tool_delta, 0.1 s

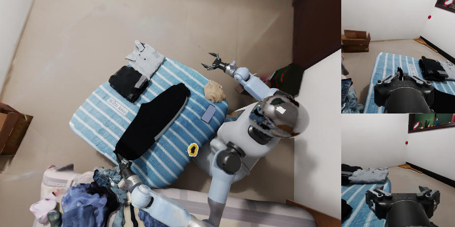R 267 1253 692, -79 25 56, 57 0 82, 103. L -293 1089 -15, -56 54 63, 63 -23 74, 10. Camera 1414, 1 98 21, 100 -1 0

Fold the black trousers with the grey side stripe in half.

R500500500 L518549488497498498490
